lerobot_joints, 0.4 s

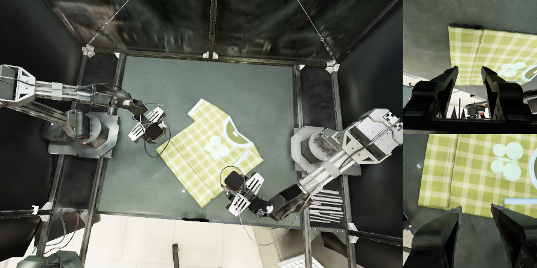R joints 44 9 17 -41 66 97, -175 -103 140, 39 45 -80, 80 -59 6, 36. L joints 12 -17 50 -35 43 78, -15 171 111, -33 -41 -85, 76 -65 2, 35. Camera -240 0 968, 28 1 -96, 7 -100 1
{"right_j1.pos": 44.2, "right_j2.pos": 8.6, "right_j3.pos": 17.4, "right_j4.pos": -40.9, "right_j5.pos": 66.1, "right_j6.pos": 96.5, "right_grip.pos": 70, "left_j1.pos": 12.1, "left_j2.pos": -16.9, "left_j3.pos": 50.1, "left_j4.pos": -34.6, "left_j5.pos": 43.3, "left_j6.pos": 77.7, "left_grip.pos": 70}

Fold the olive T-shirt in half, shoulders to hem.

{"right_j1.pos": 41.8, "right_j2.pos": 26.1, "right_j3.pos": 4.5, "right_j4.pos": -38.5, "right_j5.pos": 65.8, "right_j6.pos": 103.7, "right_grip.pos": 71, "left_j1.pos": 12.6, "left_j2.pos": -3.4, "left_j3.pos": 47.3, "left_j4.pos": -47.0, "left_j5.pos": 37.4, "left_j6.pos": 96.3, "left_grip.pos": 79}
